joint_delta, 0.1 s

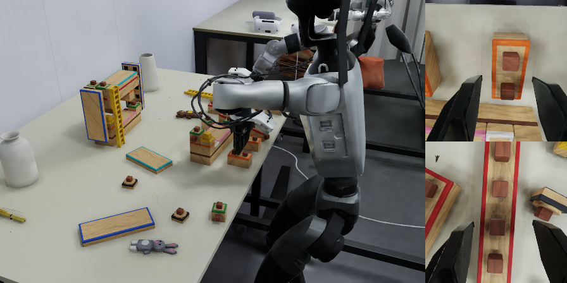R joints -61 -88 62 -3 111 42 -21, 297 -256 48, 47 3 -88, 6 -100 -1, 47. L joints -102 47 -95 -24 4 -3 -69, 199 39 51, 0 0 -100, -1 100 0, 42. Camera -87 1000 638, 31 -81 -49, -93 -36 0

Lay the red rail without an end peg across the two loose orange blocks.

R607579289530510572383499 L500500500500500500500499
